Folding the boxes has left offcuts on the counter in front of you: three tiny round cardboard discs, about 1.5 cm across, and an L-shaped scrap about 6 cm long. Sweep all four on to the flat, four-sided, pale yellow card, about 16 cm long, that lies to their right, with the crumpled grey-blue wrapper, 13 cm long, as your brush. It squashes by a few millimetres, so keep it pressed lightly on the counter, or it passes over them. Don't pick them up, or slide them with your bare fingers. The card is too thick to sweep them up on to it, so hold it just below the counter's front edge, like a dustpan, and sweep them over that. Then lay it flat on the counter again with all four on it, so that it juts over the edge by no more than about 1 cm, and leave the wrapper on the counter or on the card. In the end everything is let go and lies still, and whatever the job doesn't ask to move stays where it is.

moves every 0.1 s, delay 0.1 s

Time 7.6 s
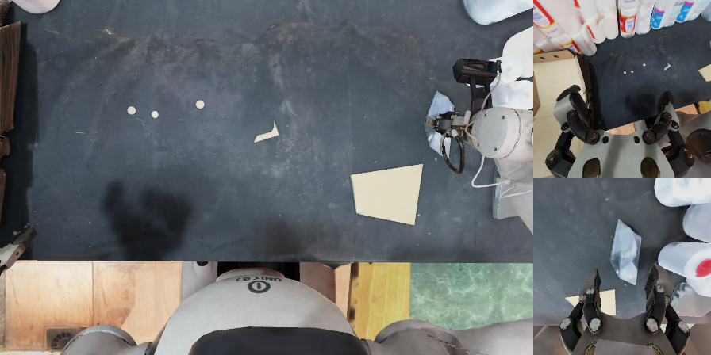C591 R598707277502598521600500490080e629645193 L414623241522558578596502472120e375641141

R500516501
R500508500499500500460e499496502
R500503500500500500461e500495501
R501499502501500500473
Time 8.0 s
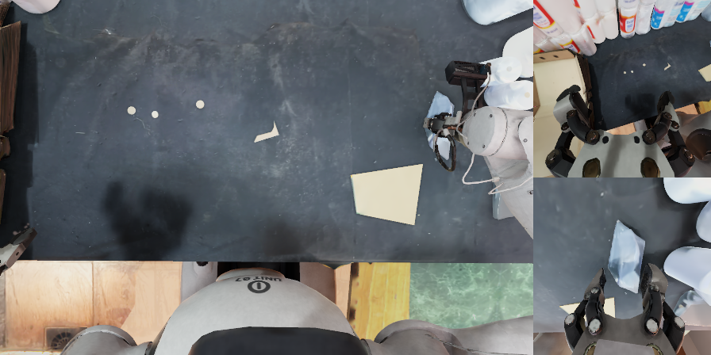C591 R598713278502598520600500490059e629645194 L414623241522558578596502472120e375641141

R500499500500500500484
R500500500500500500484
R500500500500500500484
R499494501
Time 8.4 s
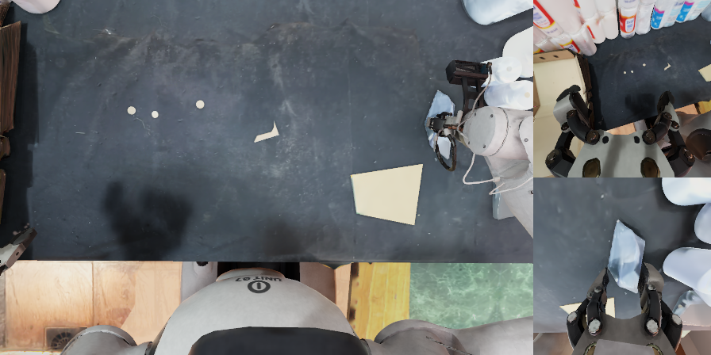C591 R598713278502598521600500490053e628644194 L414623241522558578596502472120e375641141

R497487501
R492481505
R487478507
R472485512501501500490
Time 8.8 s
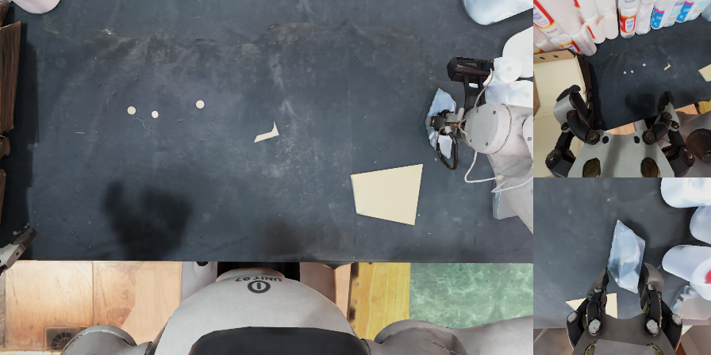C591 R596708278502598520600500490053e628643196 L414623241522558578596502472120e375641141

R460493516
R447500518500501500490
R442503520e472481544
R438503521500501500490e466482546
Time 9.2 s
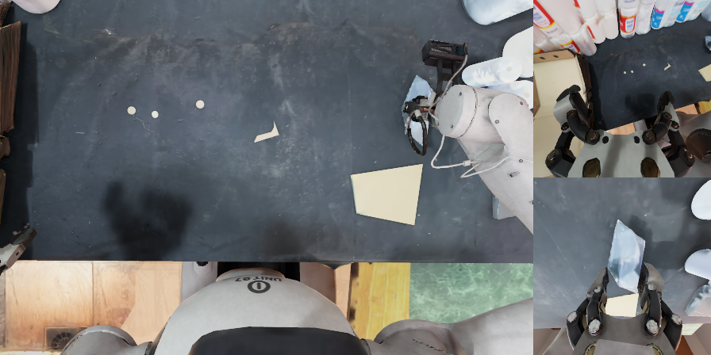C591 R579705285502598521599501487053e622638208 L414623241522558578596502472120e375641141

R442502521
R440503522500501499490
R439504521499502500490
R444503519
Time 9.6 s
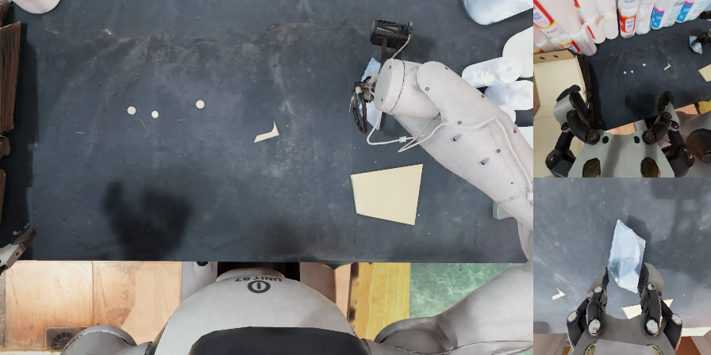C591 R555706295503598520599501484053e607633225 L414623241522558578596502472120e375641141

R454501518500501498490
R469500514e463482515
R481500509501501499490
R494500505
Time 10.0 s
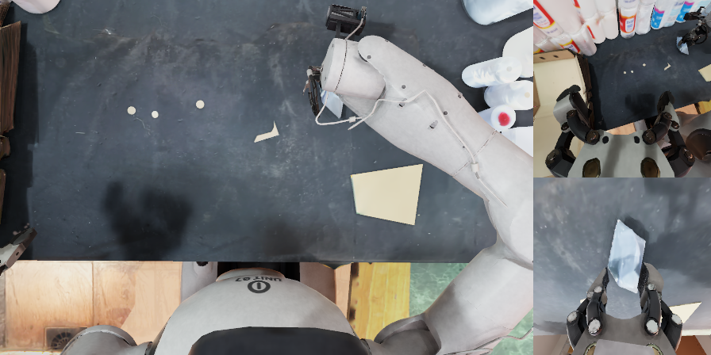C591 R537707301503598520598500483053e591627235 L414623241522558578596502472120e375641141

hold
hold
hold
R500505500500501500490
R500510500500502500490
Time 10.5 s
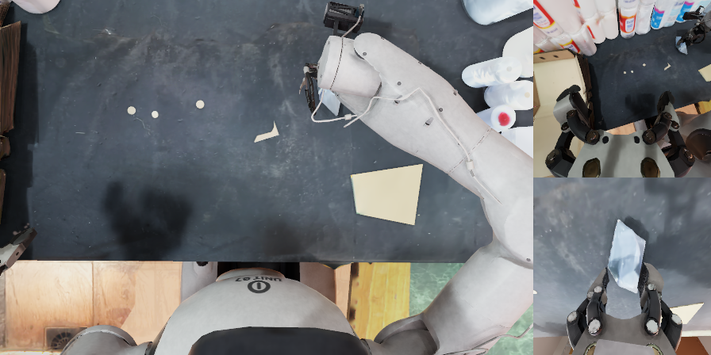C591 R536707302503598520598501482053e589626236 L414623241522558578596502472120e375641140

R501514499 Le508491487
R502515499500502499490 Le511489483
R501509499500502499530e495496501 L498501500
R502503499500501499530
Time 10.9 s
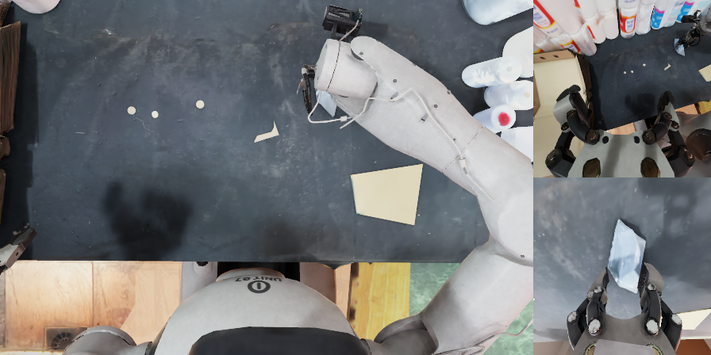C591 R536712301504598520598501479056e588627237 L414623241522558578596502472120e377639137

R501499501500500500523
R501500500500500500506
hold
hold
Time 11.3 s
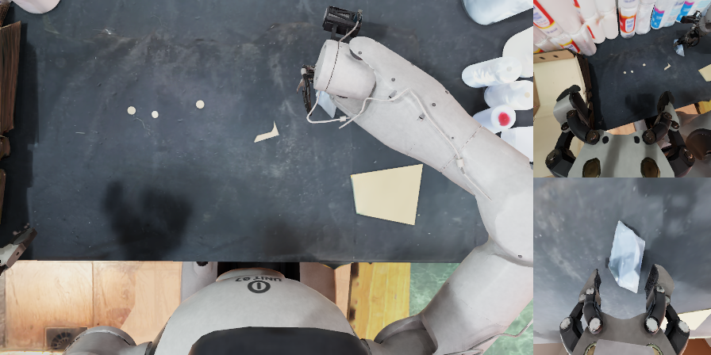C591 R537712302504598520598500478082e588626237 L414624241522558578596502472120e377638137

hold
R500494499
R500488497
R500474494 Le508492489
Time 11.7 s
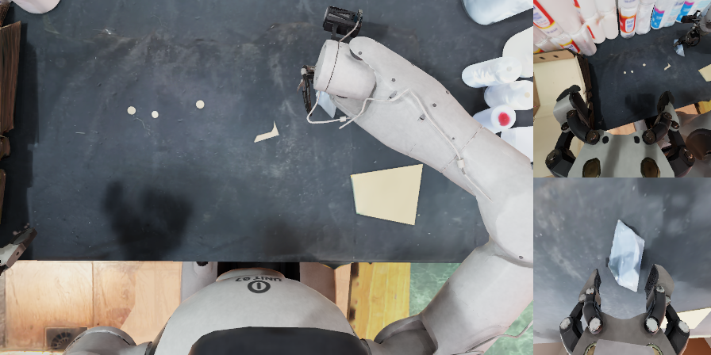C591 R536711301504598520598500478082e588624236 L414623241522558578596502472120e378638136

R501464492e496467487 Le511490487
R506465491502500501500e505469482 L498501500
R511473489504500501500
R524483481507501505500
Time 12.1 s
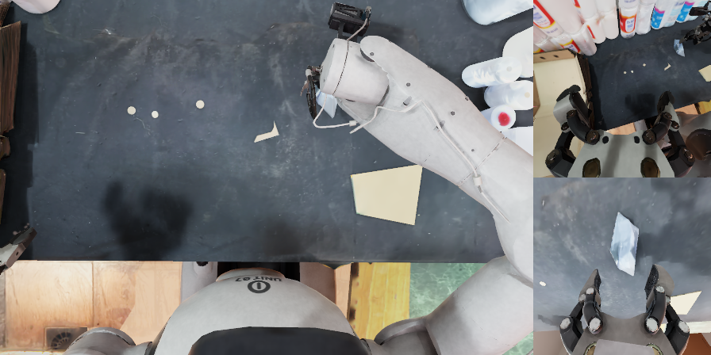C591 R537699297503598521598501478082e590616230 L414624241522558578596502472120e380636133

R531488475509502509500 Le511490487
R541490466511503512493e568508442 Le513488485
R546491462513503513493e568517428 L498501500
R550492460513503513492
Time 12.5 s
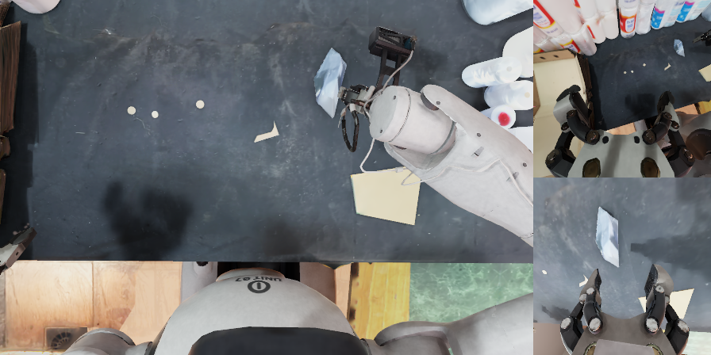C591 R551694287493593535596517477078e611619212 L414623241522558578596502472120e382634131

R548492460513503513500
R546491460514503514494 L505504503e508489493
R543490462514503515500 L510507507499501500500e507486495
R545489458517504518493e467661407 L519517514496502501500
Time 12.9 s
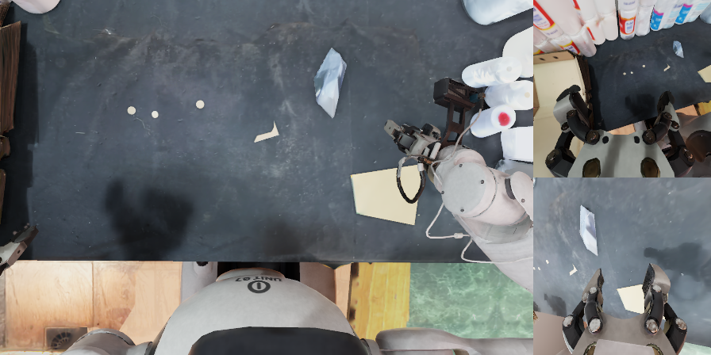C591 R570692272482584550592533479070e629646178 L415624242522558579596502472120e383632131

R558491448519507519495e439639393 L528523520495503502500
R567499439517511518494e418605388 L533527523495504502500
R563503435515512516500e409567399 L534527523495504502500
R545505441510511516494e419534424 L534528523495504502500
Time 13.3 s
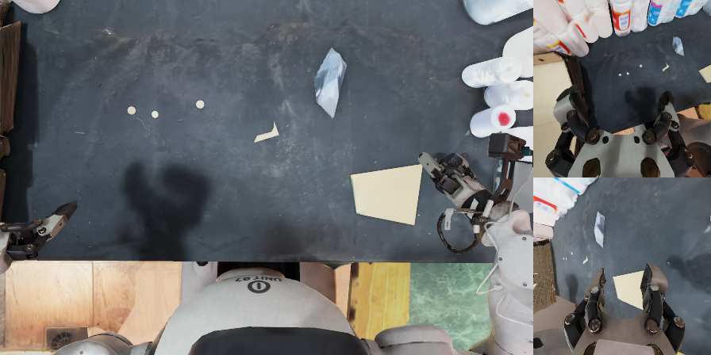C591 R584687255465564568581557489063e612688149 L425632250523562575595502469120e379625138

R528504451505509516500 L534529523495504502500
R517504449504507519493 L534529523494504502500
R514505442504508523495e435494457 L535529523494504502500
R508507438503509524494e434481456 L535529523494504501500
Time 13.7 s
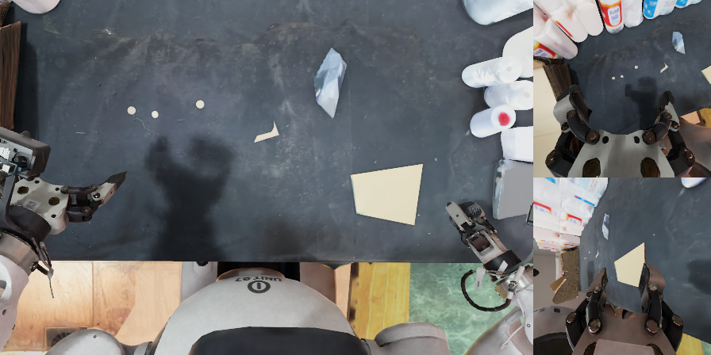C591 R593688233457546578563577489056e583697128 L438641259524567571594503466120e374617156

R504511435501509523500 L534529523494504501500
R500511436502508523494 L533530523494504502500
R499510437502508523495e457432458 L532531523494504503500
R497515441500507523494e474419462 L533531523493504503500
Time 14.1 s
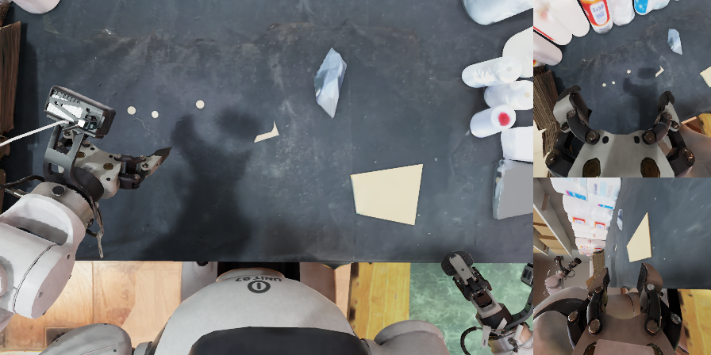C591 R592690208452524585533594492049e559685114 L451651269526571566592502461120e378603173

R495518447499506522500 L533530523494503502500
R494518461500505517495 L533530523494503502500
R494518472499504512500e511451491 L533530522494504502500
R489524478501502507493e515464495 L534529523495504502500
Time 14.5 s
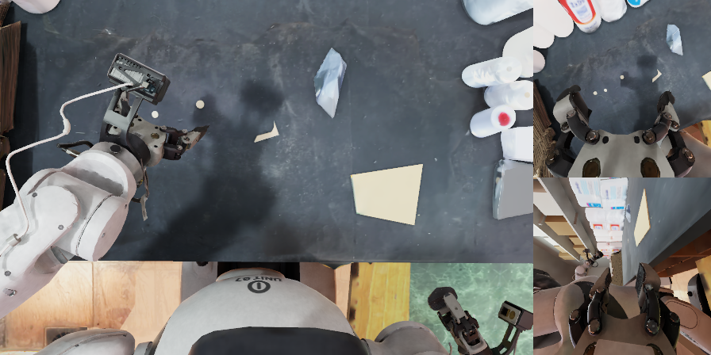C591 R590695191455508589507600494043e554660104 L464661278526576560591501458120e391591190

R485532478501501504494 L534529523495504502500
R482537484502502504492 L534529523494504502500
R481539491503502504494e506512501 L533528522495503501500
R485530496503501503495e507511501 L526521516496502500500
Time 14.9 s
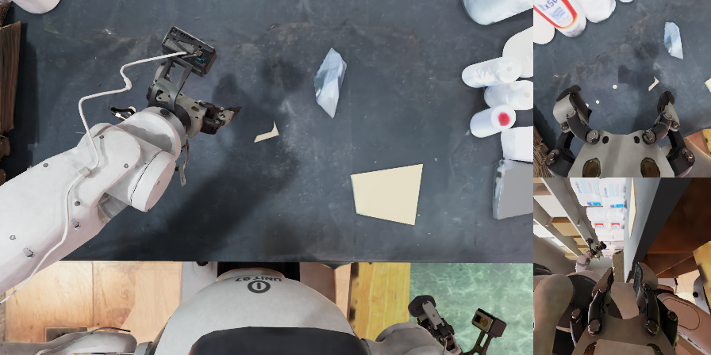C591 R584707184457503590502600498034e558654103 L477671288527580554589501454120e405588206

R491520498 L519516509497502500500
R497509499 L510509504
R499503500 L506505500
L504503499
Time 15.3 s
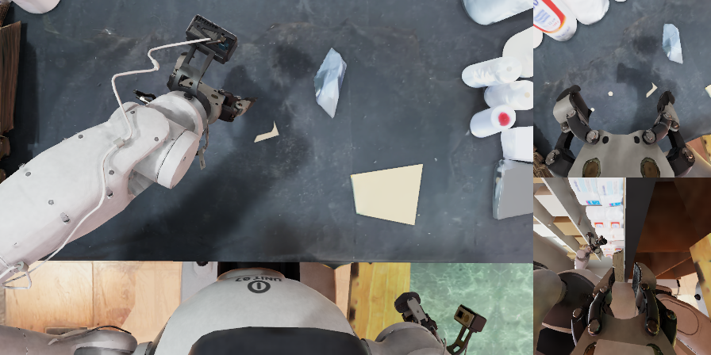C591 R580714183457500590500600500031e560657103 L482676292527582551588500453120e411588213

L504503498
L504503498
L504503498
L503502499
L502501499
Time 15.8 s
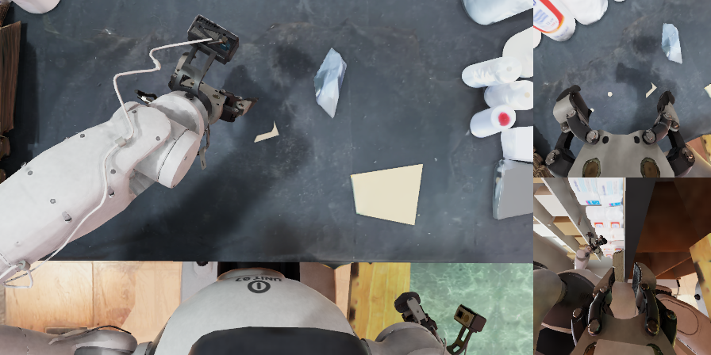C591 R580714183457500590500600500031e560657103 L482676292527582551588500453120e411589214

hold
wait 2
L507503501499499501500
L514506501
L530512503497497501500
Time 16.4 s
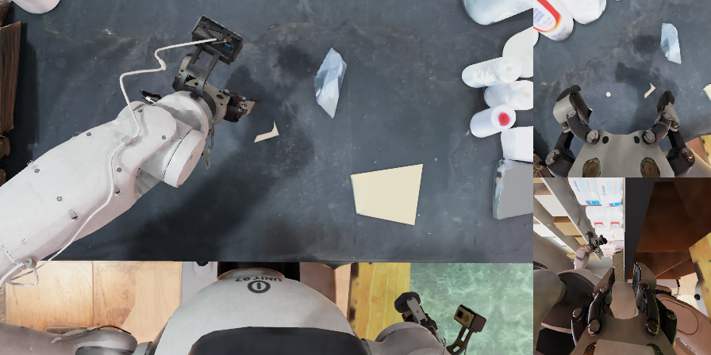C591 R580714183457500590500600500031e560657103 L485677292527582550588500453120e415589216

L543518505496494501500
L557523507495493502500
L562525507494492503500
L564526507494492503500
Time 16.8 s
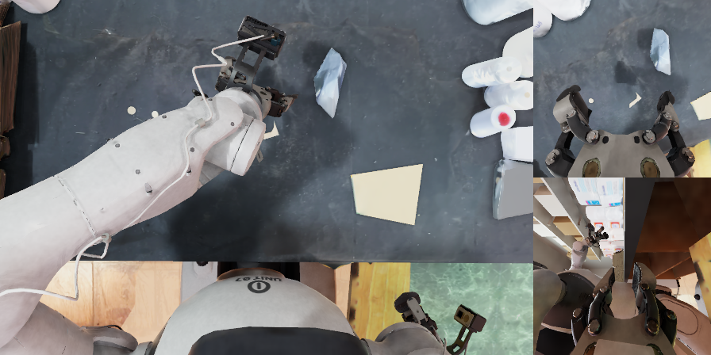C591 R580714183457500590500600500031e560657103 L503684293520586547593499462120e432592225

L565526507494493502500
L559524506495493502500
L553521506495493501500
L538514505497495501500
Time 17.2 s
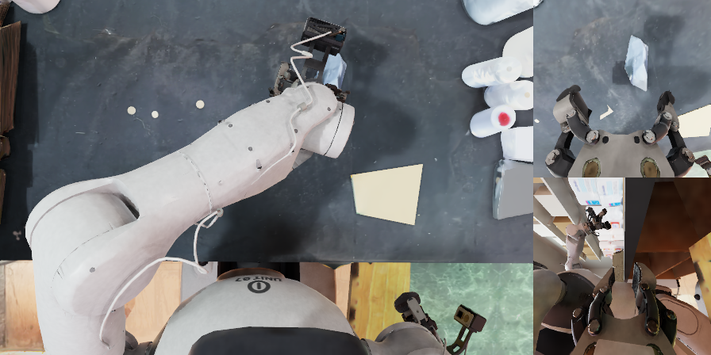C591 R580714183457500590500600500031e560657103 L527694295512590541596500472120e457603231

L523509505498497501500
L508504504
L501501503
L498500502
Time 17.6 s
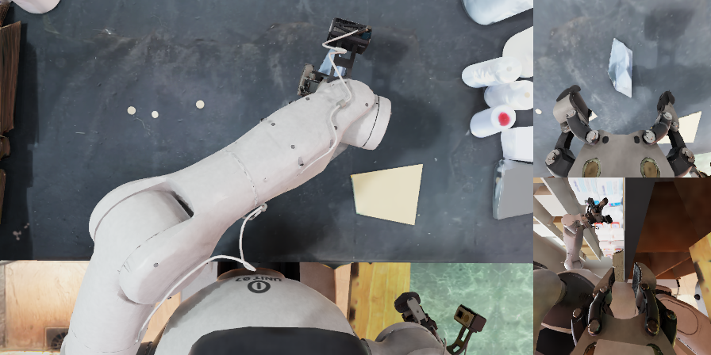C591 R580714183457500590500600500031e560657103 L536698296510592539597500476120e468610232

L498500501
L498500501
L498500501
L498500501
hold
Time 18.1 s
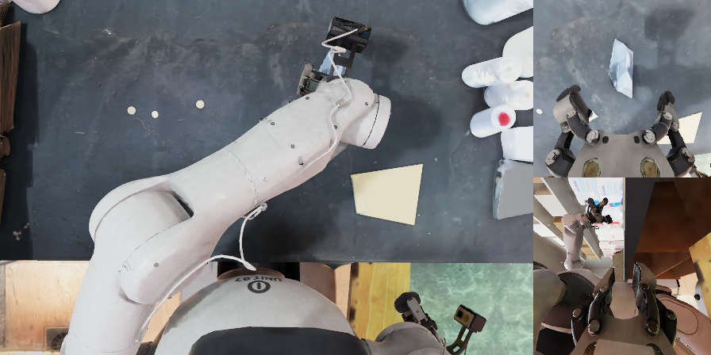C591 R580714183457500590500600500031e560657103 L536698296510592539597500476120e468611232

hold
L499504502500500500493
L500509504500500500493
L500520509500499500475
L501528513501499500479
L500528512500500500474e501526511
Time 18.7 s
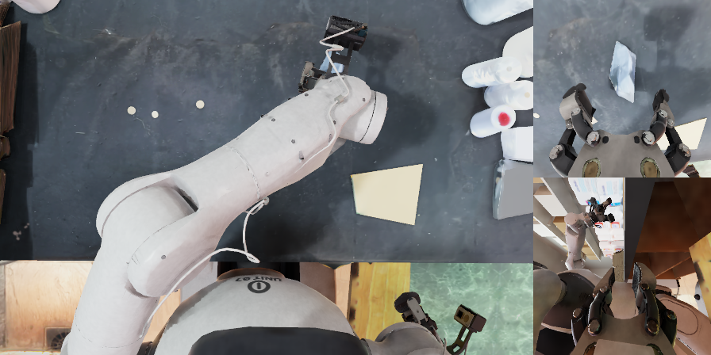C591 R580714183457500590500600500031e560657103 L536703299509591540597500477101e469614233

L501524509500500500485e499525510
L503518505499499498485
L502513505499500499492
L502507503500501499460
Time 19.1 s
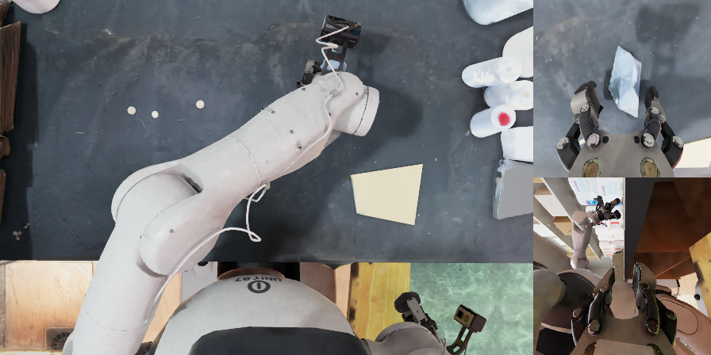C591 R580714183457500590500600500031e560657103 L536711302509591540597500477077e470622236

L501503501500500500460
L501500499500500500473
L501500499500500500484
L501500499500500500484
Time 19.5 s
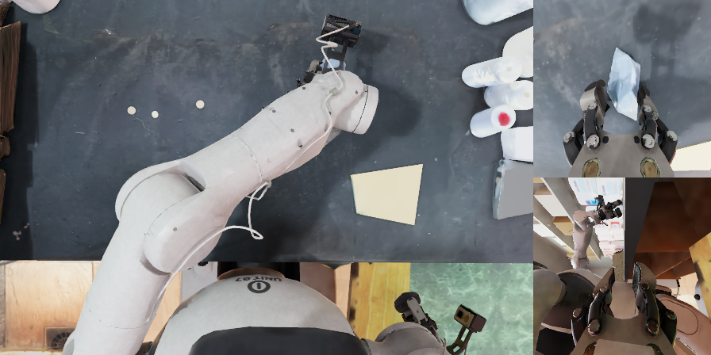C591 R580714183457500590500600500031e560657103 L536712303509591540597500477052e470623236

L501500499500500500484
L502494498
L503488496
L506487492500503499490
L507489489500506499490e492493501
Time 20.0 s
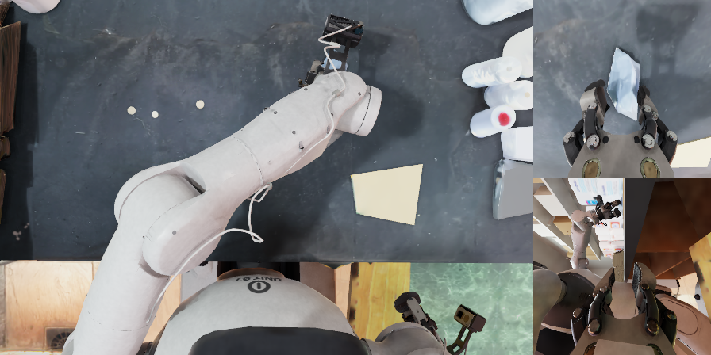C591 R580714183457500590500600500031e560657103 L537710302509591540597500476052e470622236

L513493482500514500490e491493502
L520498475499521500490
L525501467499527500490
L525500466500529500490
